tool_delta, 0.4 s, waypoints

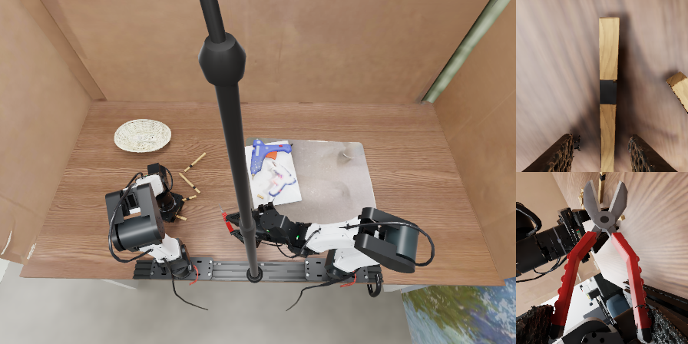R -94 863 291, -88 38 28, 23 87 -44, 59. L -319 977 367, 0 100 -3, 33 3 94, 36. Camera 991, -1 87 49, 100 1 0

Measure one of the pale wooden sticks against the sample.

R500500500500500500497 L502504499498500499464
